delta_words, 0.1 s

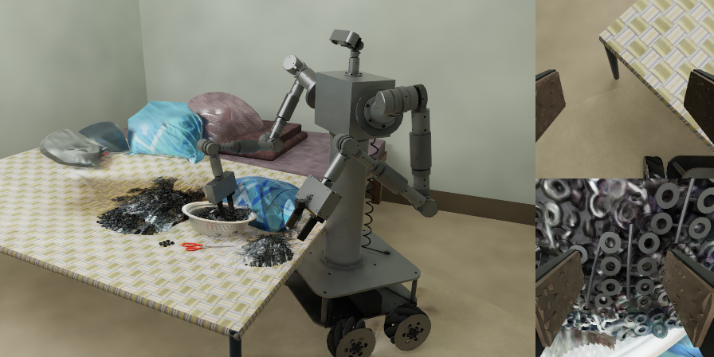R -177 839 1882, 17 98 8, 55 -16 82, 52. L 86 632 1282, -53 82 -19, -35 -1 93, 78. Camera 902, 0 34 94, 100 0 0

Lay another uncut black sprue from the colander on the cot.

R right 4 down 3 away 3 tipaway 1 cw 1 tipright 1 close 1 L right 0 tipaway 0
